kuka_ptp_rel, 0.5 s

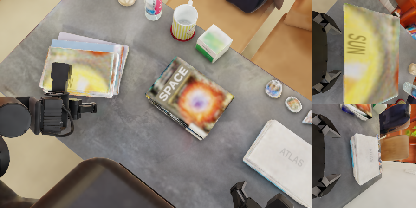R joints 37 -18 6 -131 -32 42 -32, 302 -236 77, 68 -10 -73, -12 -99 3, 107. L joints 49 47 -1 -123 86 16 55, 188 361 27, 31 20 -93, 54 -84 0, 107. Camera 161 18 907, 20 16 -97, 62 -79 0

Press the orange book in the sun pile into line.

L: PTP_REL {A1 -5.04, A2 0.23, A3 1.19, A4 3.95, A5 2.60, A6 4.04, A7 -0.75}
